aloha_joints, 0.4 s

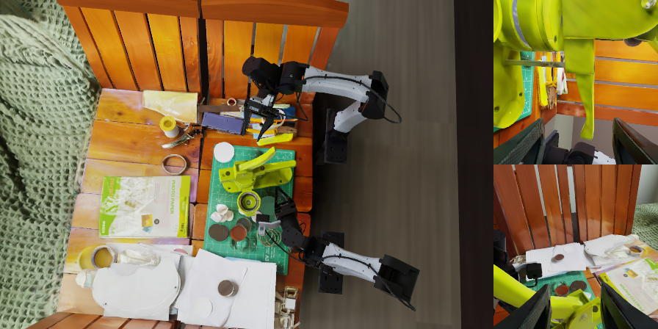R joints -7 79 75 -42 -78 -45, 312 -106 349, 28 95 -15, 96 -28 0, 43. L joints -18 53 11 24 48 -77, 212 32 158, 38 -90 -21, 9 -19 98, 57. Camera 298 251 1531, 2 -22 -98, -100 -9 0
[-0.306, 0.931, 0.190, 0.424, 0.831, -1.342, 0.58, -0.130, 1.373, 1.300, -0.730, -1.356, -0.792, 0.44]

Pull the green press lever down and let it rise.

[-0.068, 0.887, 0.237, -0.072, 0.919, -0.976, 0.39, -0.130, 1.373, 1.300, -0.730, -1.356, -0.792, 0.45]
